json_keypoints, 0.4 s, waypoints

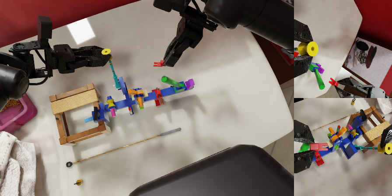R 416 -124 287, -13 45 -88, 82 -45 -35, 13. L 515 51 264, 1 -89 -45, -89 -21 40, 23. Camera 168 29 942, 23 -8 -97, -33 -94 0
{"right": {"points": [431.3, -178.3, 392.7, 402.1, -116.5, 292.7, 429.3, -131.5, 281.0]}, "left": {"points": [513.5, 158.1, 317.6, 495.5, 46.4, 272.4, 533.6, 55.4, 255.2]}}

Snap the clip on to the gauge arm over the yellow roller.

{"right": {"points": [462.9, -143.0, 409.9, 441.3, -84.6, 306.8, 456.8, -94.9, 299.7]}, "left": {"points": [510.6, 157.3, 311.8, 502.1, 47.9, 262.2, 519.9, 52.0, 254.0]}}
